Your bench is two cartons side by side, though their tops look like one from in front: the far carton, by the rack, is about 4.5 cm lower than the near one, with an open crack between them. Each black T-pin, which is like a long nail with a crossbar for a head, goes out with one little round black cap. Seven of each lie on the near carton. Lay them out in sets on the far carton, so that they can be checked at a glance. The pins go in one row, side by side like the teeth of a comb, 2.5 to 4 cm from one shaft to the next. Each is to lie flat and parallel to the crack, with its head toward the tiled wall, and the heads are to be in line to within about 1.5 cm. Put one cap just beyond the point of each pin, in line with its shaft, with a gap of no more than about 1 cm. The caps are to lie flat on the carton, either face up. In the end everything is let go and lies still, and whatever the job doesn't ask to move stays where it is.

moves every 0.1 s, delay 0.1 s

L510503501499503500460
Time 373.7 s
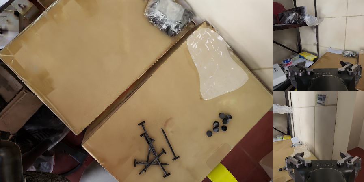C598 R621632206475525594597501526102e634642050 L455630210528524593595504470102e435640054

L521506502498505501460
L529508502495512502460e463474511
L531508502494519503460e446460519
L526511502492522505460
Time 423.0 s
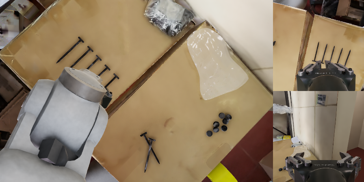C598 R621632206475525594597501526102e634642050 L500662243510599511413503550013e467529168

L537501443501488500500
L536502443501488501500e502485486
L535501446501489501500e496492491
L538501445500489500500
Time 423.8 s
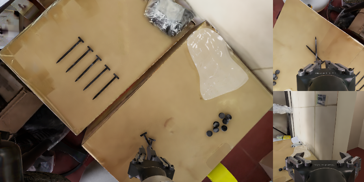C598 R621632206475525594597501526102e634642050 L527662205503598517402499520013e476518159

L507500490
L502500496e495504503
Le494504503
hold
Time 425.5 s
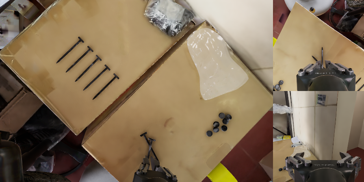C598 R621632206475525594597501526102e634642050 L530668199504599517402500520013e468527167

L501505501e486518511
L502504500
L502502501
L500501502e492511506
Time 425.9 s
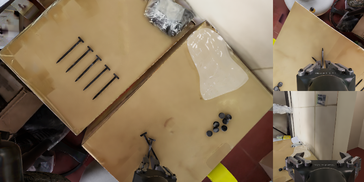C598 R621632206475525594597501526102e634642050 L530670199504599516402500520013e464532170

L500501502e490513506
L501502500
hold
L501501500500500500487
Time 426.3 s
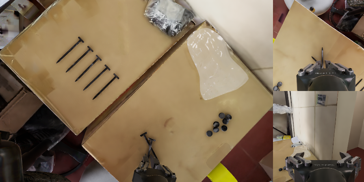C598 R621632206475525594597501526102e634642050 L530670199503599517402500520013e462535171

L500501500500500500487e497506503
L501501500500500500493e497506503
hold
hold
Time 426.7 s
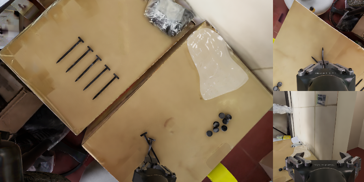C598 R621632206475525594597501526102e634642050 L530671199503599517402500520003e461536171

hold
L500497500
L500493500
L500484500
L499477501e487496493
L500476501e486496493
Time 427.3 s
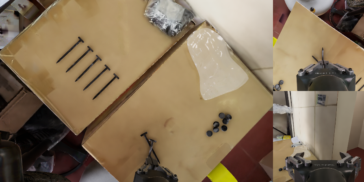C598 R621632206475525594597501526102e634642050 L530667199503599516402500520003e460534170

L500479500
L500487500
L499494501
hold
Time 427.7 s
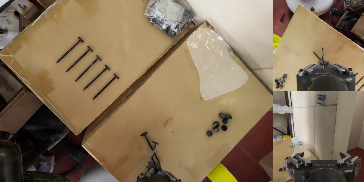C598 R621632206475525594597501526102e634642050 L530661199504599517402500520003e456533168

hold
hold
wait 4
L493501509
L486501519500501501498
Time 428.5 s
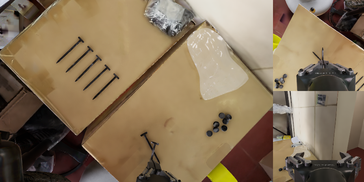C598 R621632206475525594597501526102e634642050 L530660200503599517402500521003e455533168

L475503534500504501498
L469504542500508501498
L462505549500509502498
L462504551500510502498
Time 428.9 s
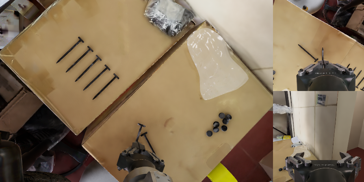C598 R621632206475525594597501526102e634642050 L519661213503599516405498530003e449536167

L460504552501510502498
L460504552501510502498
L460505551500511502498e514491502
L461504553500511501498e537475503
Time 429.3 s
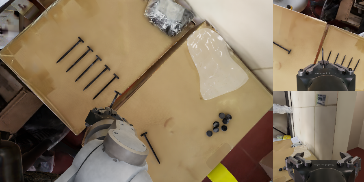C598 R621632206475525594597501526102e634642050 L504663232503599516412495547003e443542168

L455500556502511504498
L452501558502510504498
L457507553501511503498e517515516
L458509553502511503498
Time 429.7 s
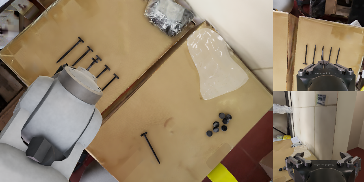C598 R621632206475525594597501526102e634642050 L489664252503599516422492562003e453539171

L463518547502508502498
L469527541501506501498e520532522
L481530524500504501498e521526518
L488525514
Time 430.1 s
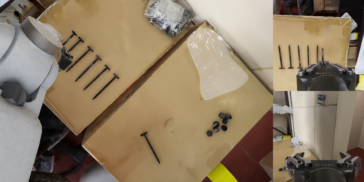C598 R621632206475525594597501526102e634642050 L476673268504599517430491571003e459549178

L497518506
L500515501
L500509501
L501506501
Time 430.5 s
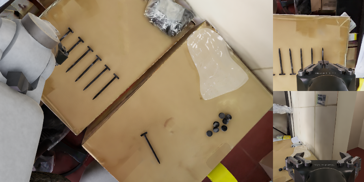C598 R621632206475525594597501526102e634642050 L474680271503598517430490571003e461555181

L501503501e507499502
L501501501e507498501
hold
hold
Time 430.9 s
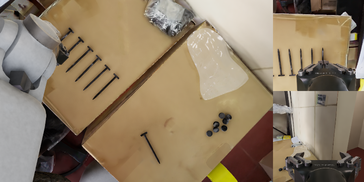C598 R621632206475525594597501526102e634642050 L474681271503598517430490571003e463555181

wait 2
L501500500500500500514
L500500500500500500511
L500500500500500500508
hold
